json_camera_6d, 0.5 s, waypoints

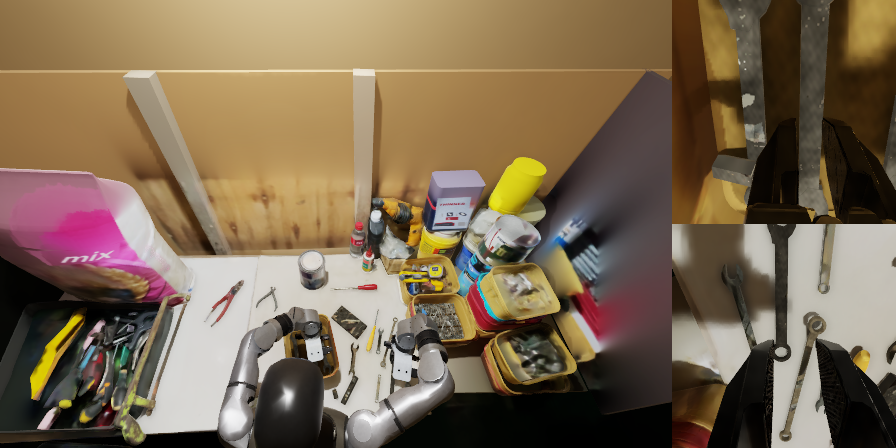R 190 429 869, -5 78 62, -98 -16 12, 22. L -80 435 978, 1 78 63, -97 15 -17, 13. Camera 1051, 2 -66 -75
{"right": {"position": [0.190, 0.429, 0.869], "rotation": [-0.192, 0.601, -0.776, -0.980, -0.158, 0.120], "gripper": 0.022}, "left": {"position": [-0.080, 0.435, 0.978], "rotation": [0.225, 0.612, -0.758, -0.974, 0.150, -0.169], "gripper": 0.013}}

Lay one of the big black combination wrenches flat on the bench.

{"right": {"position": [0.190, 0.429, 0.869], "rotation": [-0.193, 0.602, -0.775, -0.980, -0.158, 0.121], "gripper": 0.021}, "left": {"position": [-0.074, 0.382, 0.919], "rotation": [0.229, 0.606, -0.761, -0.973, 0.165, -0.162], "gripper": 0.001}}
